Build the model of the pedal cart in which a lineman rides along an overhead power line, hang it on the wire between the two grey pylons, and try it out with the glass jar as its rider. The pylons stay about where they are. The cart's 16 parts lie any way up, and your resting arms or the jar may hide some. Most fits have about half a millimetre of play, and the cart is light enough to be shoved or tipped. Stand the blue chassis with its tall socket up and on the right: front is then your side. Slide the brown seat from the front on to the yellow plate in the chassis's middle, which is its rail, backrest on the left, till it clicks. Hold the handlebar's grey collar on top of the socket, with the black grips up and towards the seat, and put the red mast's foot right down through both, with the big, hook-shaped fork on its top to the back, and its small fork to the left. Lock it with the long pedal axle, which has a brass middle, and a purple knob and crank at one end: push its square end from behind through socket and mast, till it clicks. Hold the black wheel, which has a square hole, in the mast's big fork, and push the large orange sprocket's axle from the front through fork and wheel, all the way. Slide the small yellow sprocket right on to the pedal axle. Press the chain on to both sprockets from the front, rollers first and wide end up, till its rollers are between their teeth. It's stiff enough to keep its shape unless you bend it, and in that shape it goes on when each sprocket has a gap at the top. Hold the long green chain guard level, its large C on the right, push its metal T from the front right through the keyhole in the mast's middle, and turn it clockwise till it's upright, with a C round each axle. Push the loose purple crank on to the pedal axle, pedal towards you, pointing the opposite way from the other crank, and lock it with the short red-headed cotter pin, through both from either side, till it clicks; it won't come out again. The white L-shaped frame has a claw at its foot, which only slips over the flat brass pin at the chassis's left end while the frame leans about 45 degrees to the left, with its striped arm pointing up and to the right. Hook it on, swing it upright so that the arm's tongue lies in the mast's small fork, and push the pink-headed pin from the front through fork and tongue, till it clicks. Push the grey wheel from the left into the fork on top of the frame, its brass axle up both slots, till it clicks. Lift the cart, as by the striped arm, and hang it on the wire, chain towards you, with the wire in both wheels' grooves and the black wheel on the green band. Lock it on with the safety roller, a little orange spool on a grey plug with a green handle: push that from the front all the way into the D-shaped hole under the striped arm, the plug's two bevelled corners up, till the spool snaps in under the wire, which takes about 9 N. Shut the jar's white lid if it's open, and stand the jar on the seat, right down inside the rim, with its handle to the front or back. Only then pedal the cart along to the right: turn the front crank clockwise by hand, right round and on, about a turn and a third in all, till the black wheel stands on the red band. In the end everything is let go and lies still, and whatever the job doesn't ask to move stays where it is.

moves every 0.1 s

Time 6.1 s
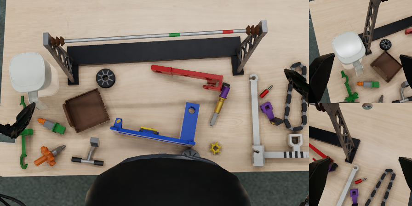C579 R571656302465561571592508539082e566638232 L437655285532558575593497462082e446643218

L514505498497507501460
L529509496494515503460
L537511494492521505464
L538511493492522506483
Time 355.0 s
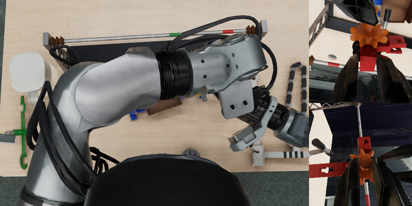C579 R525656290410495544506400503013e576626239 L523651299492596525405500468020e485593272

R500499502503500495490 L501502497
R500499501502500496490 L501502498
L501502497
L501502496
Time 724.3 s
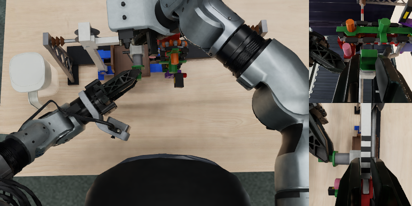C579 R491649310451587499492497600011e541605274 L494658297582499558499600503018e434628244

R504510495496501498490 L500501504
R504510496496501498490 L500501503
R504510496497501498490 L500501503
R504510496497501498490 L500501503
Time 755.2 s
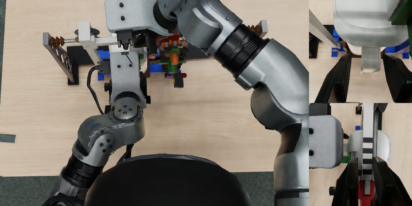C579 R490649309451587498491498600015e540604274 L487676301496573568600501505038e464649235

R500495503 L501496500
R502491503 L501493497
R504487503 L501491494
R506481503 L501488489
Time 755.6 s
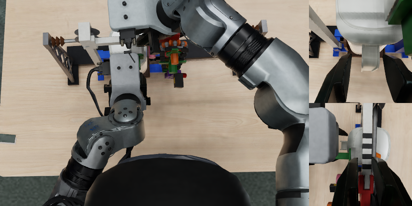C579 R492648309452588498492498600015e542604274 L487674300496572569600501504038e464649235

R506476503 L502485487
R506477503 L501486488
R504480503 L501488490
R510480498502500507500 L496488488503499495500
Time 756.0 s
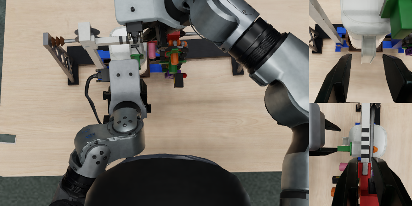C579 R495643310452588498492498600015e544601274 L488670296496572569600501504038e464649233

R516477493502500512500 L492486485505498491500
R520478487502501516500 L483482482508498488500
R516478483502502518500 L478477482510499487500
R513479485503502517500 L478477484509499488500
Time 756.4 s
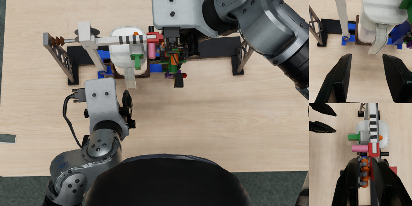C579 R504638305439579500496497600015e560604269 L481665288503568574599489506038e457648221

R510481487503503516500 L476476489510501490500
R510484489503505516500 L470478491510503493500
R510486490503506515500 L467479492510503495500
R508487490503507515500 L466481495509505497500
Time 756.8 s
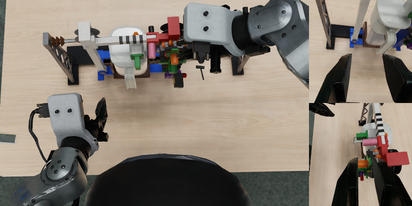C579 R510637300427568505504497600015e570607261 L471660284512560579598481500038e447641210

R507489491503509515500 L463483499508508500500
R508490493503509514500 L463485500507508502500
R507491493503510515500 L459490502506510505500
R508493493503512515500 L457493503505512507500
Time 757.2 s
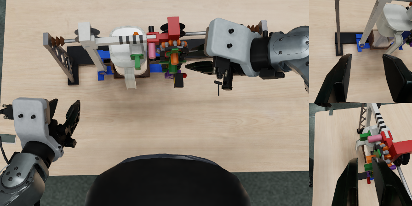C579 R513638296420558513515499599015e576611253 L461656283521556580597481488038e440632203

R506493495502510512500 L462496503504510508500
R505493497503512512500 L463498503503510508500
R506498496502515513500 L461501503502513510500
R508503494500518513500 L462503502501512511500
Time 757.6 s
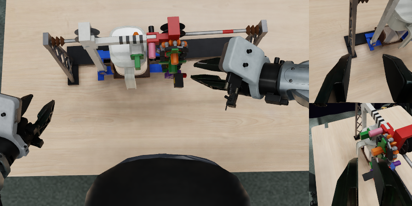C579 R516640293416547525531505595015e581615243 L450657284530555578595489472038e435626203

R506501496501518513500 L468503501501509509500
R504503497501519512500e501517470 L477501501501506507500
R504506497500520511500e497519470 L482500501501504506500
R503507499499520509520 L488499501501501504500
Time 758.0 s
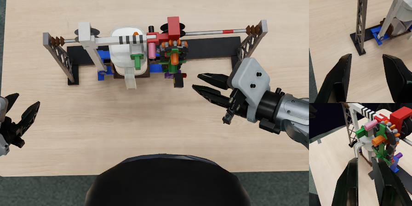C579 R518645290418536545553516583019e581622231 L442658284533558575592496462038e432623205

R504510500499521507520 L491498501
R502513500498521507511 L494497501
R501515499497521506500 L494497500
R499517499496520505500 L495497500
